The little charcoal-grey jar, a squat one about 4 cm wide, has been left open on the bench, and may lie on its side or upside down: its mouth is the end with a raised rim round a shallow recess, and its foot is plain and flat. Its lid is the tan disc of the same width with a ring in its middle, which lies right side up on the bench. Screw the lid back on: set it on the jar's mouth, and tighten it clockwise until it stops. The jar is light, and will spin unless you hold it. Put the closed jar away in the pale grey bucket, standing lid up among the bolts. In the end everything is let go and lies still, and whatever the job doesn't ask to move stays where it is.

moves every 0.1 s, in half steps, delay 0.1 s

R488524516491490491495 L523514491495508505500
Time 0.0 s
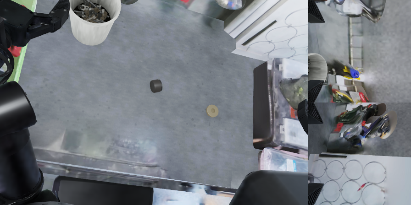C567 R650623305485524596599498515103e630646178 L485627352532525591594501466103e488656233

R478548531484480482495 L546528480491516509495
R481536523488484487500 L534522485493512509495
R478538519486484488494e570468499 L534526483493512509492e465494478
R475550525481480480500e592458510 L548532480491518509494e456490475
R471562528477474477492 L553544473488520514492
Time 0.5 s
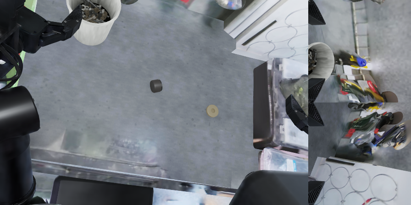C567 R646631311477536590595489529097e645641180 L494632349540532586590504456097e483655230

R469560526479474479494 L553544475488520514494
R473556524479476479492 L557544474487522512492
R470554520479474479494 L557544474487522512494
R472552518479474477492 L557546474488520514492
R474552514479476477494 L557546474490520513494
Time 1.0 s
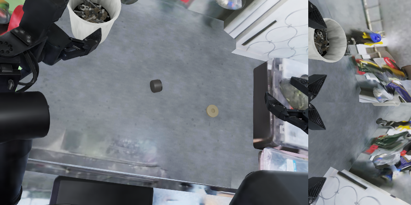C567 R638646317468558575583479552086e666630190 L508642343551546573580508440087e474653228

R475550511479476477492 L557544474489522511491
R477548509479474477494 L555546475487520512494
R487528506488484487500 L532530486493512509500
R488528502488486487494 L533526488495512509494
R480540501484480482495 L544538482491516509495
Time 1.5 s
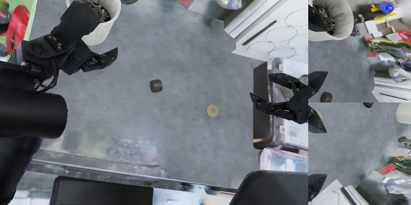C567 R633657319467574559568475570077e679617204 L520652337556556561569509428078e468650230

R488526502488486485500 L532526486493512507500
R490524499488486485494 L533526488493512507494
R481536496483480480495 L546536482491518511495
R490522501490486485500 L535528487495514507500
R486518500490486487500 L531526488495512507495
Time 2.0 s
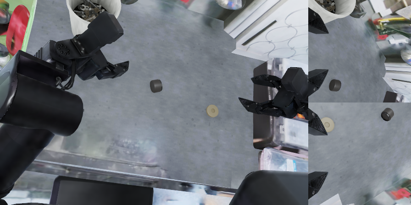C567 R629666318470585543553477582069e683610217 L530660333559564549558508419070e464648235

R485534494484480482500 L542540482491516509500
R483524496488486487500 L533528488495512507500
R483520496488486487500 L533526490495512509500
R480530488484480482500 L542538484491516511500
R481522492488484487500 L531526488495512507500
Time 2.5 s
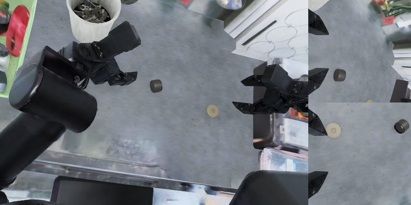C567 R626673316478593528537481591069e681609228 L539669329560571538548507412066e463646240

R483522490488484487500 L531526490495512507500
R486530484484480482500 L542540484493516509500
R484524486488486487500 L533528488495512507500
R487518490491488489500 L527522490495510507500
R488522483488486487500 L529528490495510507500
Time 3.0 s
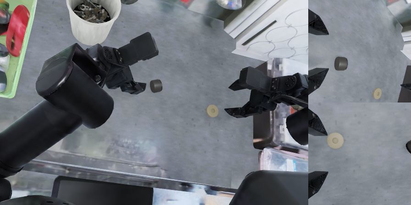C567 R622679312487598515522488597069e678610238 L548677325559576527537504407066e465645247

R484524482488484487500 L533530490495512507500
R491512491493490493500 L522516495497508504500
R493510493495494493500 L516510498498506502500
R495510491495494493500 L516512496498504502500
R490512487493492493500 L517514494497506504500
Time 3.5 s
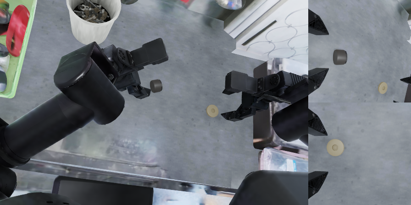C567 R620683310494600507513494599069e675610244 L553682323557580521531502405066e466644252

R495508493493494495500 L516512496496506503500
R495508495496494497500 L512508500
R497506496497494496500 L510508497498502502500
R495506495496496497500 L512506496
R495506495496496497500 L510506499500504502500
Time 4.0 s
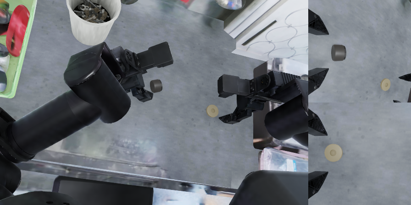C567 R619685307498600502507498600069e674609247 L556685321556581516527501404066e468644255

R495506495497496496500 L510508499
R497504496 L506504499
hold
hold
hold
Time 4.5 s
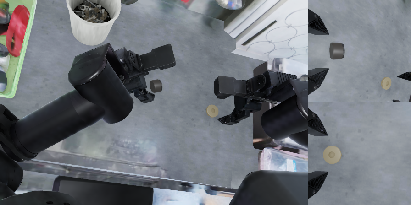C567 R618686306500600500505500600069e673610249 L558686321555582515526501403066e470644255

R496524503 L513518504
R495548505 L523538509498498500500
R496550499 L525538503
R497536494 L518526502
R497522496 L510516501
R498516498 L506512501
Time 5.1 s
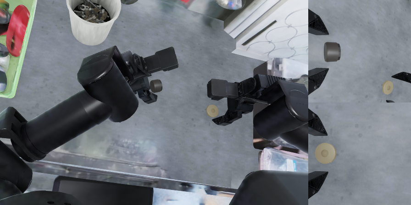C567 R617694307500600500505500600069e671613249 L562692322555582515527500404066e473646255

R498510500 L504508499
R498508498 L504508497
R498506498500500500460 L502504498500500500460
R500504498500500500460 L502504498500500500460
R500502500500500500460 L500502498500500500460
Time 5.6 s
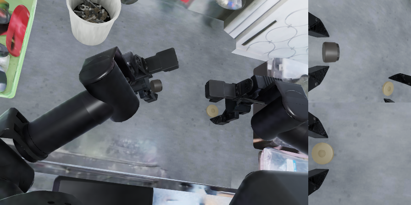C567 R617696307500600500505500600051e670614249 L563694323555582516527500404048e474646255

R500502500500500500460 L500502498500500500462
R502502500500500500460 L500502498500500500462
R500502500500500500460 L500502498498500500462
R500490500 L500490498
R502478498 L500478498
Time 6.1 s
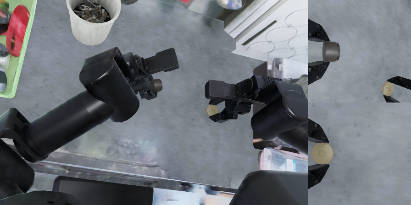C567 R617696307500600500505500600042e670614249 L563694323555582515527500404039e474646256

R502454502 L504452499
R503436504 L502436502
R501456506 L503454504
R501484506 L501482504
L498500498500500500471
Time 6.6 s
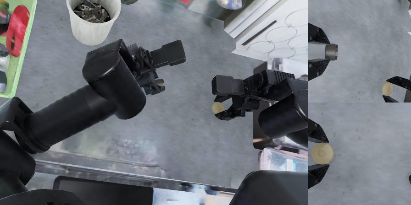C567 R617686307500600500505500600042e672610250 L563684323555582515527500404019e474644260

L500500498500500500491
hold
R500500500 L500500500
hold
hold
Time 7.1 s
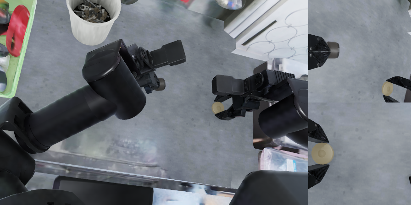C567 R617686307500600500505500600042e672610250 L563684323555582515527500404000e474644260

hold
L498502500499502506540
L498504502498504512540
L497502506498504514540
L497500508498504516540
L499500508498504516528
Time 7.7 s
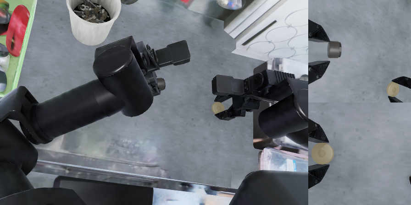C567 R617686307500600500505500600042e672610250 L562685322548587512525500403044e476641266

L501500508498504514517
L507512509499502508505
L513522508
L512528502
L510526499
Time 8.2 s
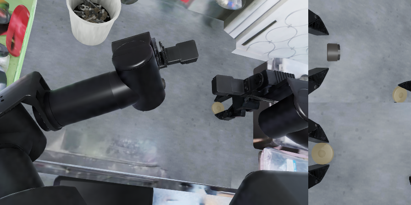C567 R617686307500600500505500600042e672610250 L564688324541591510523501403065e479638272

L506518497
L506514497
L506514499
L506516497
L504512497
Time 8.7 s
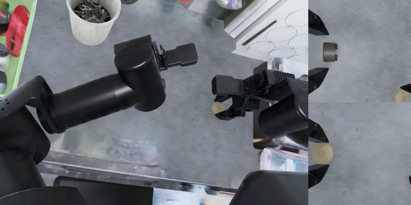C567 R617686307500600500505500600042e672610250 L565692325541591510523501403065e481639271

L504512497
L504512499e511512489
L504510497e511512489
L505510493
L502506498
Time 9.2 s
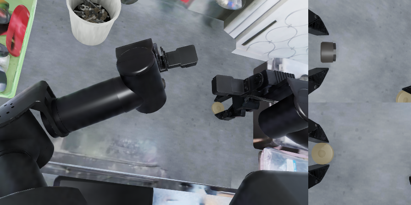C567 R617686307500600500505500600042e672610250 L566694325541591510523501403065e483641269

hold
hold
hold
L500502498500500500488
L500502498500500500488
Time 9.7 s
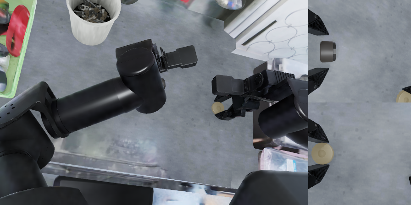C567 R617686307500600500505500600042e672610250 L566695324541591510523500403064e483641269

L500502498500500500460
L500500500500500500460
L500500500500500500460
L502500498500500500460
L502500498500500500460
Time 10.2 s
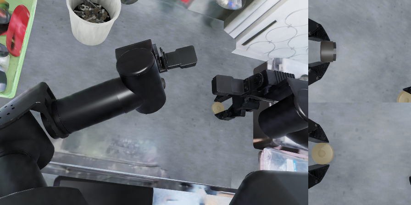C567 R617686307500600500505500600042e672610250 L566695325541591510523501403041e483641269

L502500498500502500460
hold
hold
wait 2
R498484498509488507490 L501486504499504496490
R493468495520478512490 L503474508501508494490
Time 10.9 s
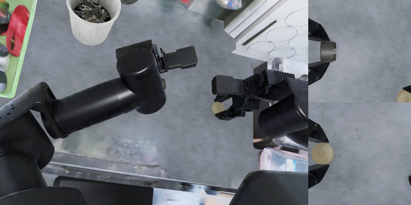C567 R616686307499600501503499600042e673610248 L567695324542590509522500402041e483641269

R499462492524476513490 L504464514503510494490
R496464488522474515490 L507464509503510492490
R499466490522476515490 L507464509505510491490
R499466490522476513490 L507466505505510491490
R497468490522476513490 L506466503503510494490
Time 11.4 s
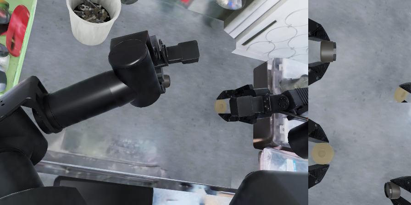C567 R613676306483596520481477595042e682603233 L569687325548587506513500401041e480639270

R497470492522476513490 L506468503503510494490
R499474490522476513490 L510468501503510492490
R497474490522476513490 L510468497503510492490
R497476490522476511490 L511470494503510492490
R497478494522476513490 L511472492503510492490
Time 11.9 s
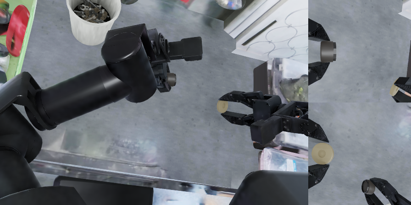C567 R610668304464587534464453581042e687591218 L571680324555584503503502400041e477637271

R497480494522476513490 L511472491503510492490
R497482494522478511490 L510474487503510492490
R493484493522476513490 L512476482503510492490
R491486493520476514490 L514478480503510494490
R493490495520478512490 L515478478501510494490
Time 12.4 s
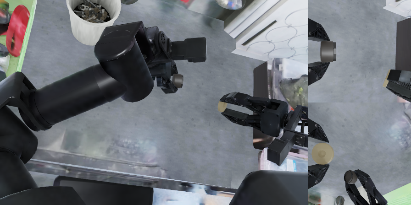C567 R606661302444572541455432558043e688585212 L574673321560580500494504400041e475637270

R489488495522476513490 L515478476501510492490e500510488
R487490496522476513490 L515478476503510492490e500512486
R485490496522476513490 L518480469503510492490
R483490496520476516490 L520480467503512492490
R484490498520476516490 L520482467501512492490
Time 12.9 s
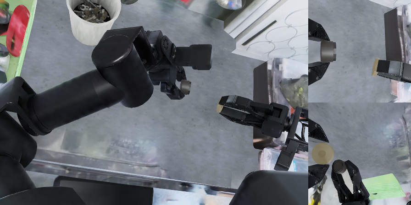C567 R602658301428557539454418534043e688586213 L578668315565576496486507401041e475639268

R490496501513486508490 L510490483499506494490
R490496501511488507490 L508492485501504496490
R486494500513484508490 L510490481501504496490
R488494502513486508490 L511490478501506496490
R494496503509492505490 L506494487
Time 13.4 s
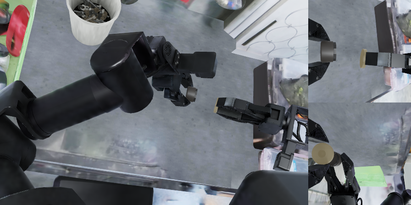C567 R598656300417545533458411514043e687592218 L581665309568573492479508403041e474640267

R496498501507494505490 L507496489500502498490
R494496501507492505490 L506496487499502496490
R492498501507492505490 L508496487501504496490
R492496503507492505490 L507496489
R494496501507492505490 L505494489500502498490
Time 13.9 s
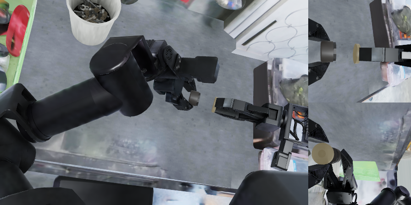C567 R596656300412538529461408503043e687595220 L583664306570571490476510403041e474640266

R494496501509492505490 L507496489500504498490
R496498503504496503490 L505496491
L501498496
hold
hold
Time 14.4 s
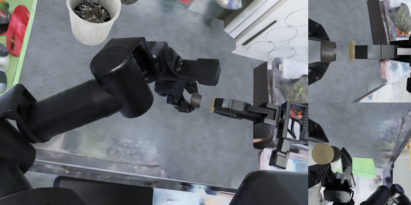C567 R594655300410534527464407498043e686597222 L584663304570571489475510404041e474640265

hold
R490502501
R478506503
R472510504
R476508503
R482506502
R484506502
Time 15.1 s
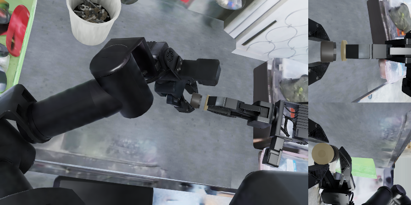C567 R590657301410534527464407498043e685600224 L584663304570571489474510404041e474641265

R486506502
R488504500
R490506499
R488506500
R488506502
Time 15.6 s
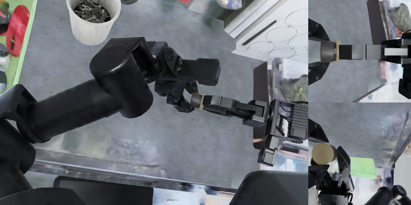C567 R587658302410534527464407498043e684602225 L584663304570570489475510404041e474641265

R492504501
R496502501
R496502499 L504500497
R496502499 L504498497
L504498497
L503498496
L503498496
L503498496
L506498497
L506498497
L506498497
L505496495
L505496495
L505496495
R498500498467512510490 L505496495
R498500498434526521490 L505496495
R498500498424528524490 L507496495
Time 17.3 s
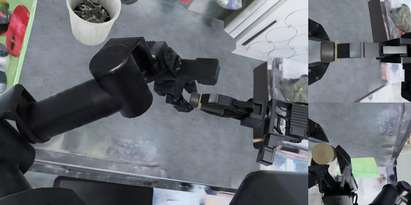C567 R586658302410535527469406517043e684603225 L583664305570571489475510404041e474641265

R498502498424528524490 L507496495
R500502498424528524490 L505498495
R499502496424528524490 L505500495
R499502496457516512490 L505500495
R499502496490504501490 L503500494
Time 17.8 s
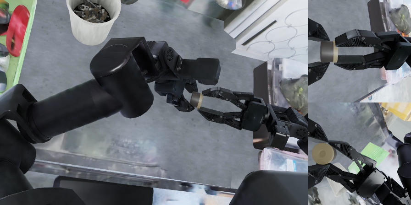C567 R586658303410534527498435576043e684605223 L584663305570571489475510404041e474641265

L503498496
L503496496
L503496496
L503496496
L503498496
L503498496
L504498497
L504498497
L504498497
L504498497
L504498497
R500500498465512511490 L504498497
R500500498430526521490 L504498497
R500502498421530525490 L503498496
